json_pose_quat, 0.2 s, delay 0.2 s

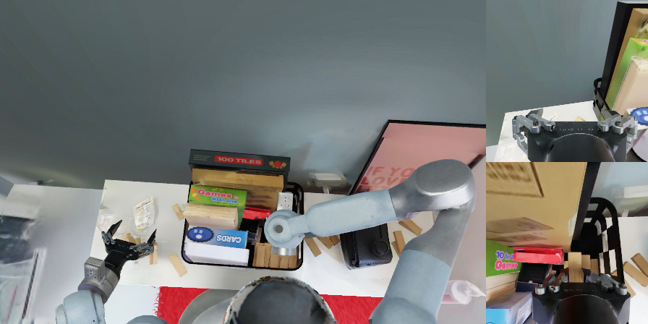R 337 -64 116, 26 -2 -96, -9 -100 0, 22. L 305 339 221, 80 -21 -56, -24 -97 1, 104. Camera 73 39 1284, 37 1 -93, 1 -100 0
{"right": {"position": [0.337, -0.064, 0.116], "rotation": [0.005, 0.990, -0.042, 0.132], "gripper": 0.022}, "left": {"position": [0.305, 0.339, 0.221], "rotation": [0.061, 0.877, -0.107, 0.465], "gripper": 0.104}}

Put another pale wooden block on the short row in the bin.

{"right": {"position": [0.337, -0.062, 0.065], "rotation": [0.006, 0.990, -0.041, 0.131], "gripper": 0.011}}
